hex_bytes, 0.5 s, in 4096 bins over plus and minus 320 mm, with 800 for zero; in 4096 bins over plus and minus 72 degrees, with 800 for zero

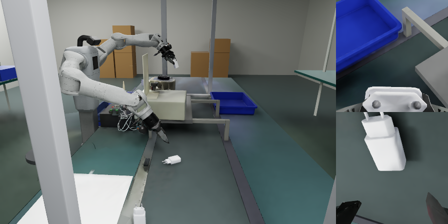R -9 521 1080, 60 80 -7, -18 22 96, 59. L 58 239 1986, 63 70 -34, -58 13 -80, 38. Camera 624, 0 32 95, 100 1 0

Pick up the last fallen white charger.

8357F28447E085B7A044C5077509D792E6EC589FFF
